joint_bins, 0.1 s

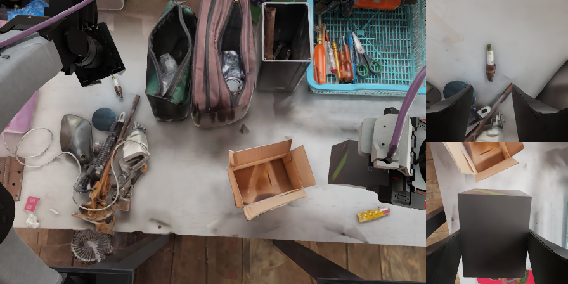R joints 3 81 73 -74 -33 -78, 251 -221 233, 9 55 -83, 99 -12 3, 70. L joints -4 123 92 -38 -11 -27, 459 280 84, 35 16 -92, 42 -91 1, 47. Camera 190 20 692, 19 3 -98, 4 -100 -2

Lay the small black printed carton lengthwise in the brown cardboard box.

146 137 134 131 127 128 84 128 128 128 128 128 128 135
